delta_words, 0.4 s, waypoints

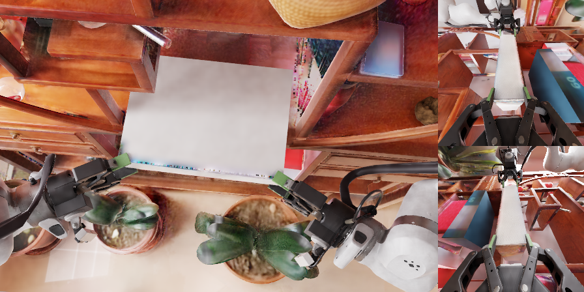R 113 856 164, -83 2 56, -1 -100 1, 71. L -182 856 199, 92 1 40, 0 100 -1, 71. Camera 1291, 0 96 27, 100 0 0

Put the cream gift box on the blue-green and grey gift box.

R left 2 up 5 near 3 tipleft 1 close 37 L left 1 up 3 near 8 tipaway 0 close 38
